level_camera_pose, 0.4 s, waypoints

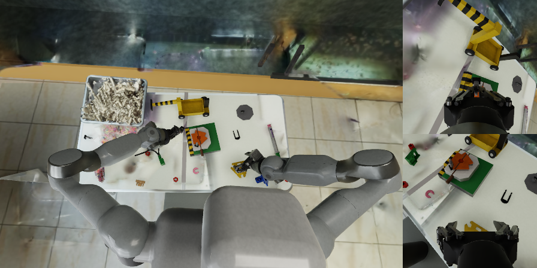R 216 1260 275, -30 91 29, 70 0 71, 89. L -88 1261 435, 43 81 41, 71 -58 40, 12. Camera 1388, 1 95 31, 100 -1 0
R554815319470591529570500571089 L478815359543581541571442540012

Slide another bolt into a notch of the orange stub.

L496811359550582529541448575000
